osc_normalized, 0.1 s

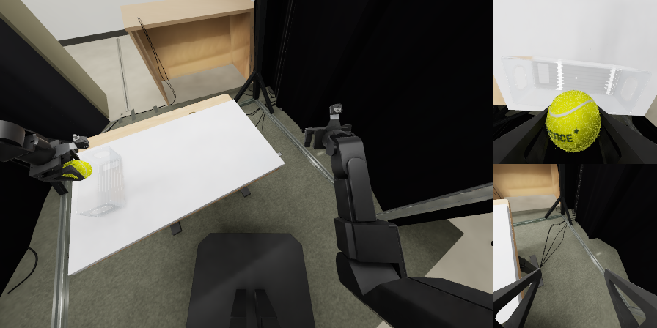R 603 -253 131, 84 -5 -54, 1 -99 12, 99. L 438 574 118, 3 -3 -100, -85 -53 -1, 58. Base. Camera 219 26 545, 50 0 -86, 0 -100 1

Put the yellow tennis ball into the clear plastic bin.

[0.000, 0.000, 0.000, 0.000, 0.000, 0.000, -0.98, -0.011, -0.024, -0.068, -0.011, 0.016, -0.003, 0.66, 0.000, 0.000, 0.000]
